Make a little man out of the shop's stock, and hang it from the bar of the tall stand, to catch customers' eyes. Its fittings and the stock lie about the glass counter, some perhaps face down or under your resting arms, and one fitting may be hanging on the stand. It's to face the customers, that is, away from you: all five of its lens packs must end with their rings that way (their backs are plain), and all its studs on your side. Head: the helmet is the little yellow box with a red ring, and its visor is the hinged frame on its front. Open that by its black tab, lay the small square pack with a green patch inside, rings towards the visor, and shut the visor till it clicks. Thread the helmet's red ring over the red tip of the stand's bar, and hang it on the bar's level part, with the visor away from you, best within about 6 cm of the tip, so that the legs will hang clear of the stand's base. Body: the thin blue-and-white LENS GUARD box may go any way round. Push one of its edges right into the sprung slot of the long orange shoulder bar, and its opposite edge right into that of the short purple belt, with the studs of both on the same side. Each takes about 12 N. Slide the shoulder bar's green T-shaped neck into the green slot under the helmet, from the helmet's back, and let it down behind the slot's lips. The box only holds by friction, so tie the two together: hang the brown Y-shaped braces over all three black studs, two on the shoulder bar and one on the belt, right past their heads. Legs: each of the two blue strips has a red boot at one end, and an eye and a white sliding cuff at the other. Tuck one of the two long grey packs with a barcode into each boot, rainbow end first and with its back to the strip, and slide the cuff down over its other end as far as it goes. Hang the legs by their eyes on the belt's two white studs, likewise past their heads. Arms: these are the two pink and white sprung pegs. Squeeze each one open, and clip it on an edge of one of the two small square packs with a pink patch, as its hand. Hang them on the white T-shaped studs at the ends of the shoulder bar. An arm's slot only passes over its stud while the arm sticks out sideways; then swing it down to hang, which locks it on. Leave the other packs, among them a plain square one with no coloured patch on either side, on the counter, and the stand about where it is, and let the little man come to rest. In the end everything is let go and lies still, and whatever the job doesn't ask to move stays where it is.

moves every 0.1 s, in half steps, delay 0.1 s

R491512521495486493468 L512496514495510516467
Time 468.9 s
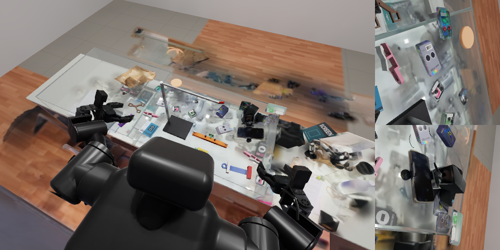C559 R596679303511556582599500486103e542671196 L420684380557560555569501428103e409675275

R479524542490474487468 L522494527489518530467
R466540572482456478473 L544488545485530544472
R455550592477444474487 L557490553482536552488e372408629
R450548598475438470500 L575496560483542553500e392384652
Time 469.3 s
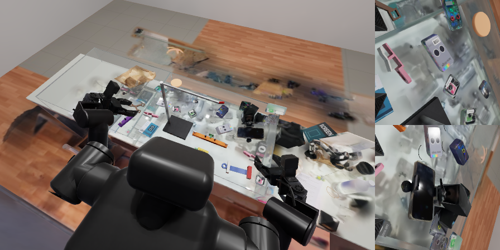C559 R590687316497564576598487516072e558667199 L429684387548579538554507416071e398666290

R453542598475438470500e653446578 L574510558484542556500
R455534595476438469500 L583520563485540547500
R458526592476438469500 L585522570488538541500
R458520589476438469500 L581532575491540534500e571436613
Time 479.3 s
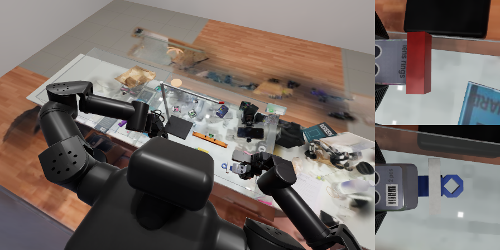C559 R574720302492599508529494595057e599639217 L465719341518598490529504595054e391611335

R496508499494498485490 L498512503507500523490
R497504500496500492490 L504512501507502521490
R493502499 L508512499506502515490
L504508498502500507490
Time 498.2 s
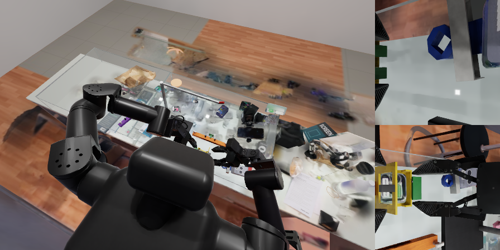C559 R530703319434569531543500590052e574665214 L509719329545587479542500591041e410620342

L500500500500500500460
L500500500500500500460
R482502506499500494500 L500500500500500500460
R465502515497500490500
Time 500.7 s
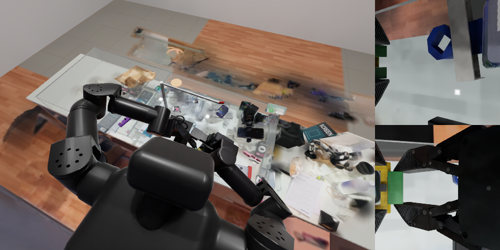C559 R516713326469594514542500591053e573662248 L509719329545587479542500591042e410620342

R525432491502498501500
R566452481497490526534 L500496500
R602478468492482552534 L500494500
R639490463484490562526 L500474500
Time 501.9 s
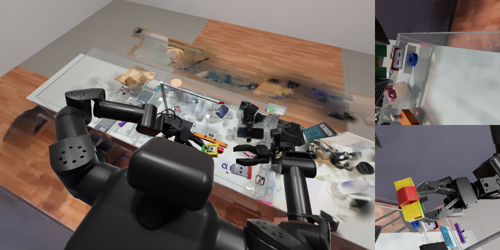C559 R554683314401508509512558580087e588655230 L523693323582549470522522595042e394625334

R469456526492546555500e472530432 L519462502454468456490
R459466526493544551500 L514470501452468457490
R451466530499544550500 L514474498455470457490
R451474523499526530500 L517476485455470457490e507584452
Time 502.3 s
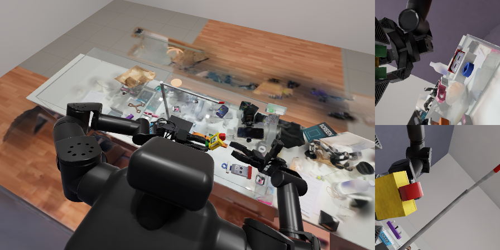C559 R546673322414472542515566574087e581661220 L528683325598508482513545588042e391636326

R455482518498508512500 L520476478454472456490e521596445
R478484511 L520482472457476461490
R493494502 L518490474465480467490
L511496480481490482490
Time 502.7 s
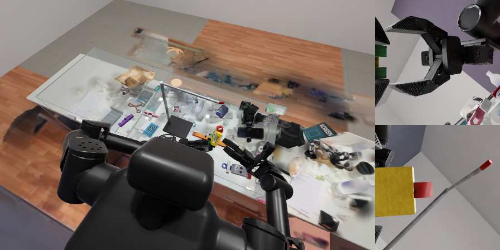C559 R540671324417469545514567573087e575665217 L532677322597476502514564575042e395650318

L504504488492498497490
hold
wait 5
R485494506
R470488515
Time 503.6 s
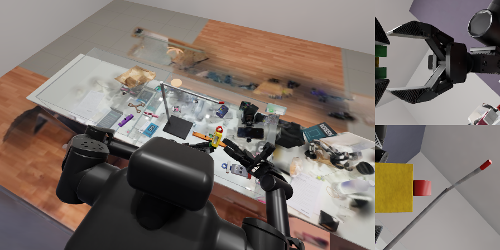C559 R539671325417469546515567573087e574666217 L532677320597475504514567573042e396654316

R459486519
R459484519
R469486516
R478490511
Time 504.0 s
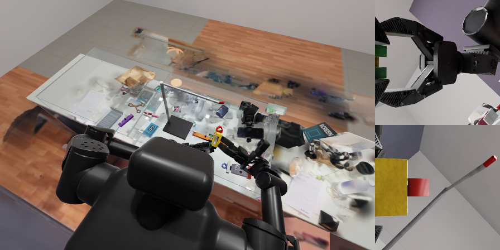C559 R532669329417468546514567573087e572667218 L532677321597475504514567573042e396654316

R488494506499500502460
R493496502499500502460
R497500500500500500460
R498500499500498500460
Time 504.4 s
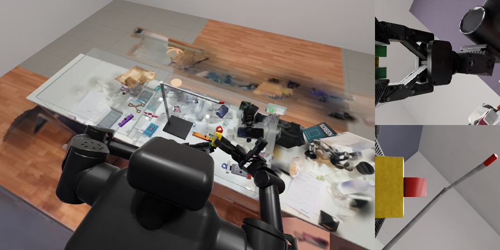C559 R531668330417468546514567572067e571668219 L532677321597475504515567573042e396654316

R498500499500498500460
R498500499500500500460
hold
hold
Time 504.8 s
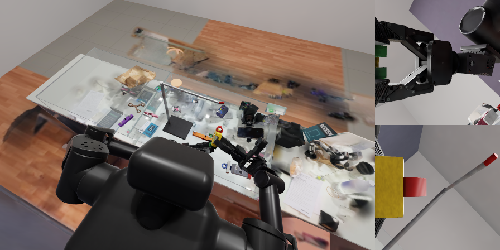C559 R531668329417468546514568572067e571668219 L532677320597475504514567573042e396654316

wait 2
L500500500502500501516
L500500500502500501516
L499500502500500500514
L498500499500500500506
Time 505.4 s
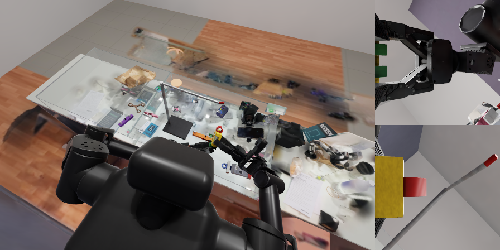C559 R531668329417468546514567572067e571668219 L532677321597475504514567573055e396653315

L490502497
L481506498
L461512495
L444518494
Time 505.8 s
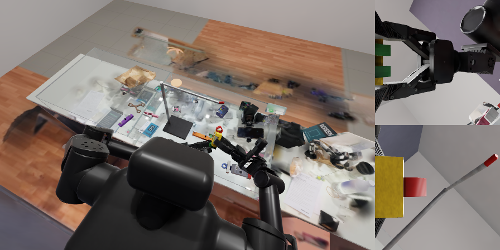C559 R531668329417468546514567572067e571668219 L528678321597475504514566574056e392650315

L424524509512510517485
L413524523526518531485
R513492523490510487490 L412514543540522542489
R525484546479522475490 L419516541544524548500
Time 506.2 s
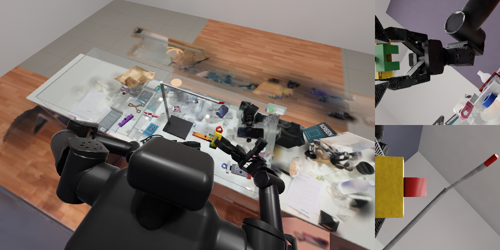C559 R531669332418473550519570569067e572667218 L512684322599495489512557581043e382638316

R540470560474532462490 L440516537550524547500
R539470567470536451490 L458522528550524547500
R528470561478534444490 L482524519547524547500
R518472558483532441490 L501528518548524549500
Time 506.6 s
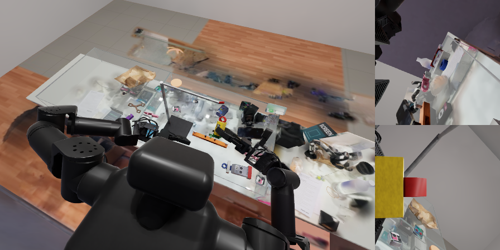C559 R538666345431513572558569543067e576664219 L502692326590538477511532594042e377623320

R506478543489532440490e488510547 L521526525550526547500
R500476536497530439490e477518551 L535526533548526546500e571520562
R498482522503532441490 L547524553546526544500e607526577
R498486512507532439490 L556526565545524546500
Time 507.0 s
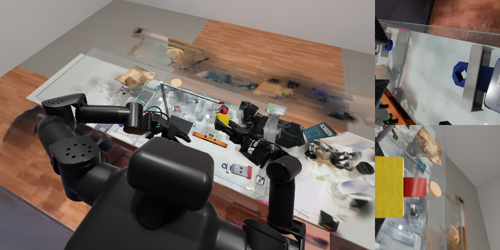C559 R542665353466543584591536518067e574666226 L504702334564575482521505598042e390622330

R498490496509534441490 L558526587544524548500
R500488487510534442490 L560524598544524548500
R503492477511534445490 L548518587536520539500
R508494471512534446490 L539512564526516528500
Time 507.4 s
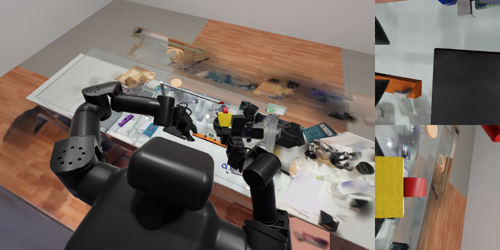C559 R547663352513542590599491490067e568669229 L513708352533594500537487592042e416622343

R510496465514536447490 L517506536513506516500
R513498462514538450490 L508500509505502504500
R504504470509526463490
R498508480504516475490
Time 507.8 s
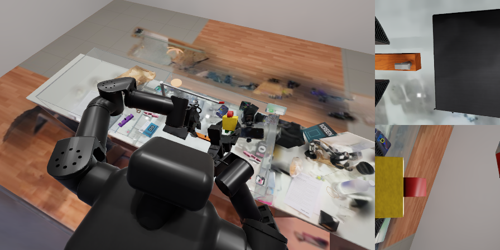C559 R552662345549522584584461462067e564671228 L515709357528596505540484590042e426619345

R502500491506510487490
R496504499
hold
hold
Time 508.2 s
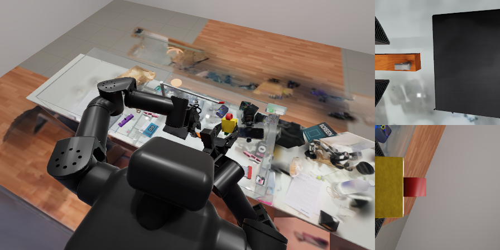C559 R552662344554518583580457458067e564671228 L515709357527596505540484590042e427619345

R503498500
R503498500
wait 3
L507520501
L512542502
L512552497
L511550496
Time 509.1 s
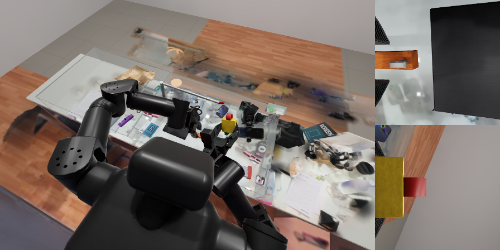C559 R552662343554517583579457457067e564671228 L517715358527596505540483590042e428622345

L508532496
L502516497
L503506500499498502460
L503504500499498502460
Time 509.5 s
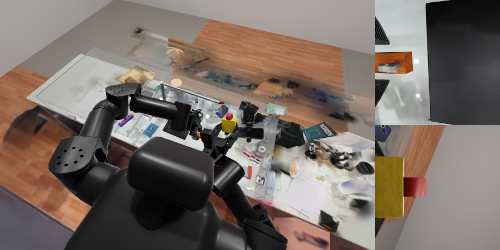C559 R552662343554517583579457457067e564671228 L517719357527596505540484590031e430624344

L502502497500500500469
L501500498500500500475
L501500498500500500475
L501500498500500500475
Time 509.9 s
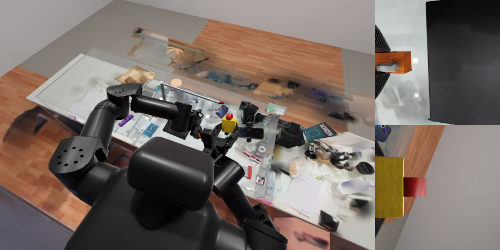C559 R552662343554517583579457457067e567670227 L518720357527596506540484590026e430624344

hold
R498476503519490492490 L501482498
R494454508538482484490 L501464498
R496436502538474481490 L498450506513500490490
R502416497535470485490 L489448514526498480490
R508408499530474488490 L471458505542498470490
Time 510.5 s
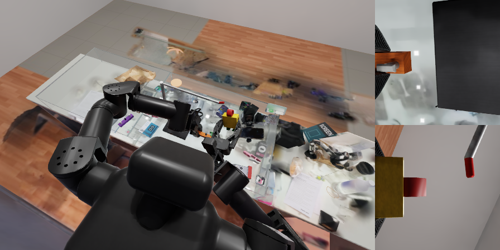C559 R552646344539486591582462458067e580662222 L517711359533593516538471588026e424624343

R503420502522480492490e539464477 L460468502554498464490
R498440509514490496490e508492496 L447480483552498467490
R493466512 L443484478551498471490
R491486508 L462502477526498487490
